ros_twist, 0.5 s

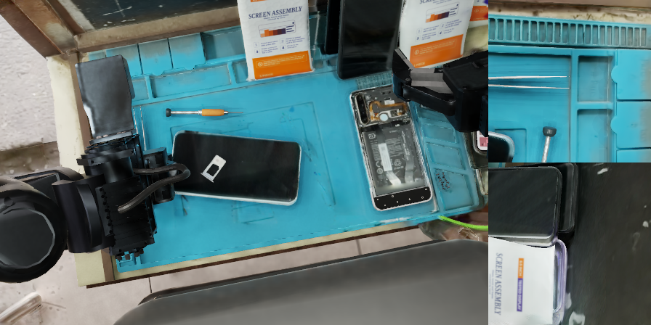R 354 -236 139, 79 10 -60, 12 -99 -1, 107. L 292 115 24, 28 0 -96, 0 -100 0, 34. Camera 154 15 761, 16 -3 -99, -18 -98 0

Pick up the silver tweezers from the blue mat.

right_twist: {linear: {x: 0.000, y: 0.000, z: 0.000}, angular: {x: 0.00, y: 0.00, z: 0.00}}
right_gripper: {position: 0.107}
left_twist: {linear: {x: -0.062, y: 0.000, z: 0.151}, angular: {x: 0.00, y: 0.00, z: 0.00}}
left_gripper: {position: 0.034}
